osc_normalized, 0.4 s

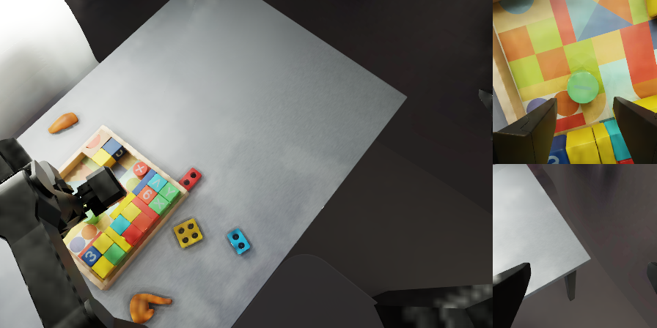R 356 -253 286, 76 -2 -65, -1 -100 2, 86. L 460 422 66, 19 6 -98, 28 -96 0, 43. Camera 222 191 733, 32 -12 -94, -34 -94 0

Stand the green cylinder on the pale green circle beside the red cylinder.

[0.000, 0.000, 0.000, 0.000, 0.000, 0.000, -1.00, 0.020, -0.004, -0.054, -0.009, -0.002, -0.086, -0.01]
